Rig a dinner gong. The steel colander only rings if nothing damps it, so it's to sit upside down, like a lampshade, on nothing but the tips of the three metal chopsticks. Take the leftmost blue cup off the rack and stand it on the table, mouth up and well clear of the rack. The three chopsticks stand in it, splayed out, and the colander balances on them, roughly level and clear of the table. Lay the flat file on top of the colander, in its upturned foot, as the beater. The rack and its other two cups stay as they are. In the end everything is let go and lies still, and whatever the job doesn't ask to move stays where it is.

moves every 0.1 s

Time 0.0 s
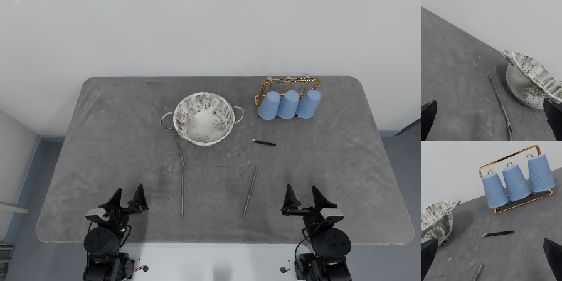C564 R571677300485514598592539508099 L433680300508517598585447502099

R497495511
R494490521500500501500
R492483535502502515500
R492479544503504529500
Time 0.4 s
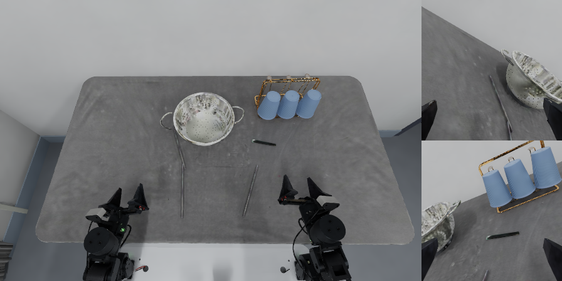C564 R569676310484517597587548506099 L433680300508517598585447502099

R493481544504505538500
R494483542505505541500
R495487538504504542500
R496489536503504542500
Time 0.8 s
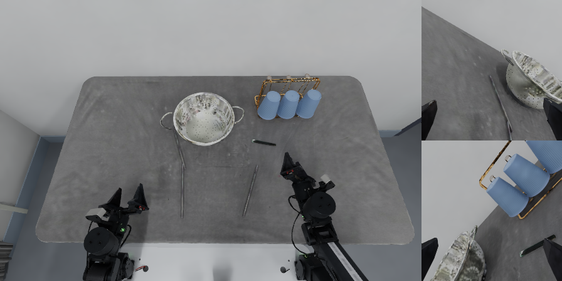C564 R566675323485511598560580500099 L433680300508517598585447502099

R497492534503503542493
R497495533503503542493
R497498532502502542494
R498499531502502542500
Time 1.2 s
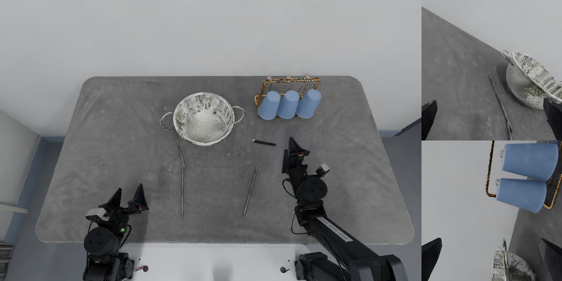C564 R564675336486503599512599499092 L433680300508517598585447502099

R498501530502502541500
R498502530502502541500
R498503531502502542494
R498505531502502542494
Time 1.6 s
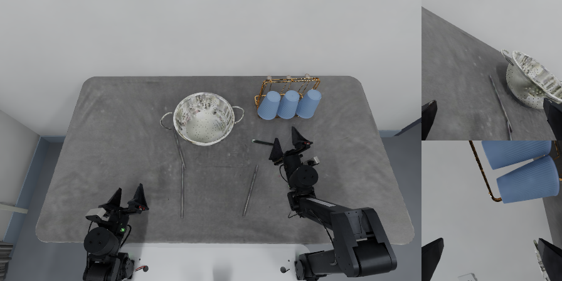C564 R563676348489496599462593500088 L433680300508517598585447502099

R498507531502501542494
R498508531502501542500
R498508531503500542495
R497510531503500541500
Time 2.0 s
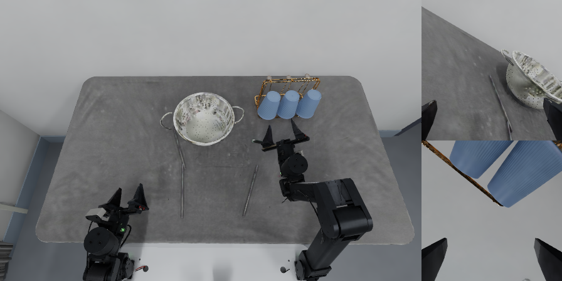C564 R561678362495488599418557503081 L433680300508517598585447502099

R497511532503500541495
R497511532503500542500
R498510526503499535500
R499510520502499528500
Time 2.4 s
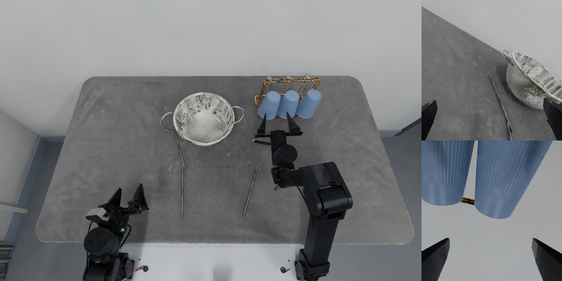C564 R560680373501484599402518504077 L433680300508517598585447502099

R500508511501500516500
R500506504500500508500
R500505500
R499505500
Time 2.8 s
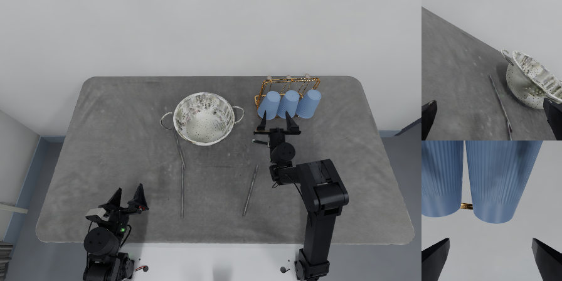C564 R560681375503482598400504504077 L433680300508517598585447502099

R499506500
R500506500
R500504500
R500502500
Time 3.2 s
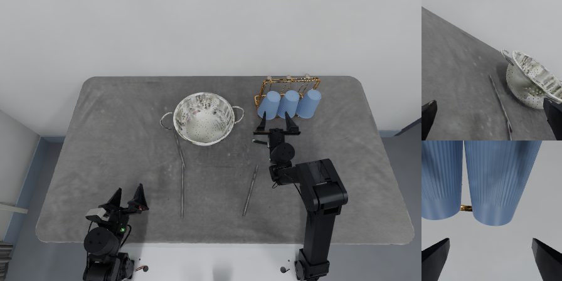C564 R560682375504483598400503504077 L433680300508517598585447502099

R500502500
hold
hold
hold
R499504509
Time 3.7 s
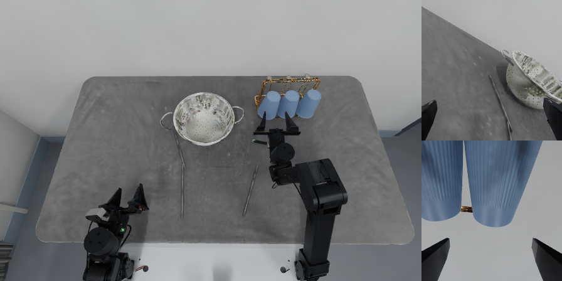C564 R560682375504483598400503504077 L433680300508517598585447502099

R498507519
R498510526
R499511527
R501509521
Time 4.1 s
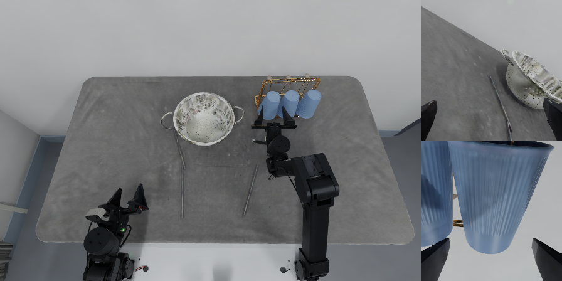C564 R559685385504482598400503505077 L433680300508517598585447502099

R501506517
R500504516
R500504515
R501504512
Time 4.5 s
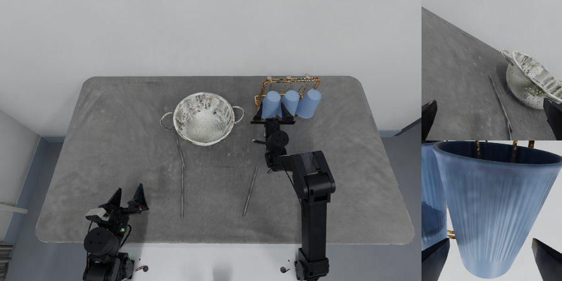C564 R559686390504483598400503505077 L433680300508517598585447502099

R501504508
R501503508
R500503508
R501503509
